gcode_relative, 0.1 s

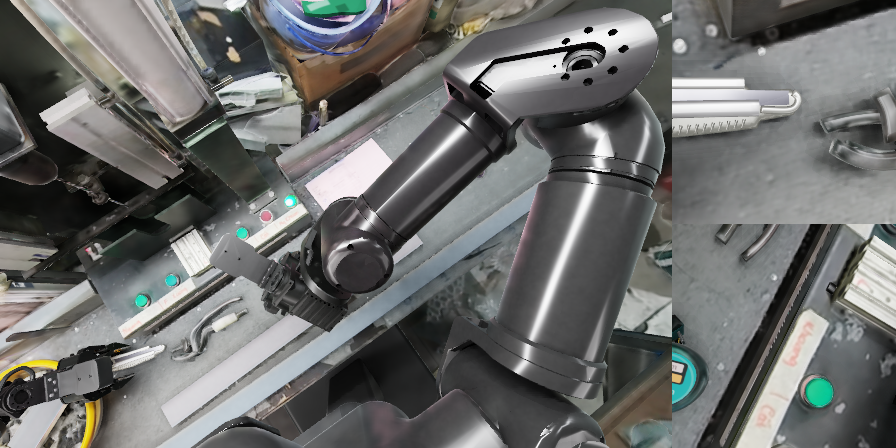R 271 -77 137, 30 20 -93, 47 -88 -3, 55. L 319 312 13, -9 -26 -96, -95 31 1, 52. Camera 192 -151 758, 17 -11 -98, -56 -83 0

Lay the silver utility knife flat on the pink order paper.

T1 G91 G1 X-1.5 Y4.0 Z5.2 A1.3 B-1.5 C8.2 S54.9
T2 G91 G1 X-0.4 Y0.0 Z0.1 A0.0 B0.0 C0.0 S13.2
